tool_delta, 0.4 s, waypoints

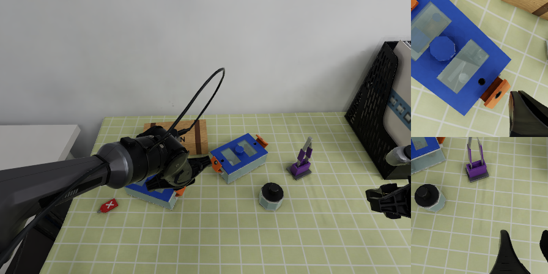R 321 403 212, -5 82 57, 100 0 9, 37. L -66 483 301, 5 94 34, 93 -18 34, 0. Camera 567, -2 74 67, 100 3 0

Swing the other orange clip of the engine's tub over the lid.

R500500500500500500501 L501496505501500500500
